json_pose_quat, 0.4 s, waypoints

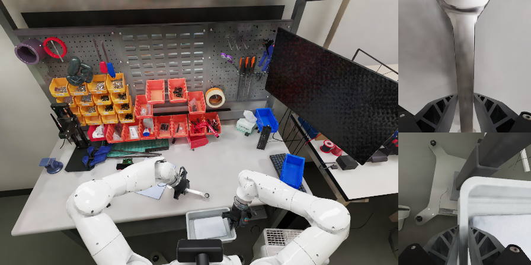R 275 -157 7, -35 19 -92, -12 96 25, 8. L 456 61 49, 17 -39 -91, 91 -28 30, 17. Camera -104 7 1058, 70 0 -71, 0 -100 0
{"right": {"position": [0.275, -0.157, 0.007], "rotation": [0.171, 0.079, -0.976, -0.114], "gripper": 0.008}, "left": {"position": [0.456, 0.061, 0.049], "rotation": [0.213, 0.800, 0.559, -0.042], "gripper": 0.017}}

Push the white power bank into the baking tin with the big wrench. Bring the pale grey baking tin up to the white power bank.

{"right": {"position": [0.285, -0.163, 0.071], "rotation": [0.160, 0.031, -0.979, -0.121], "gripper": 0.000}, "left": {"position": [0.516, 0.065, 0.055], "rotation": [0.233, 0.628, 0.742, -0.039], "gripper": 0.000}}
